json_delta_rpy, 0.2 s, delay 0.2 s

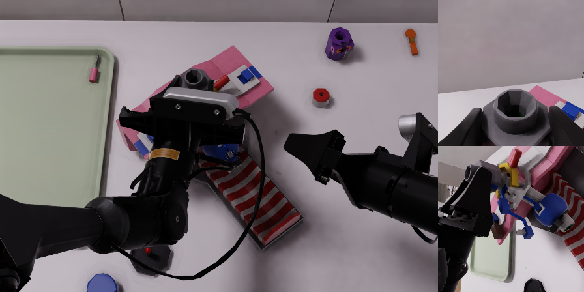R 263 -114 216, 54 69 -49, 4 -60 -80, 98. L 384 46 186, 96 -16 -23, -16 -99 1, 42. Camera -28 -8 864, 43 2 -90, 2 -100 -1

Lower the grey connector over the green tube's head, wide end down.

{"right": {"grip": 0.99}, "left": {"position": {"x": -0.6, "y": -0.7, "z": 1.0}, "rotation": {"roll": -0.3, "pitch": -0.2, "yaw": -1.6}, "grip": 0.32}}
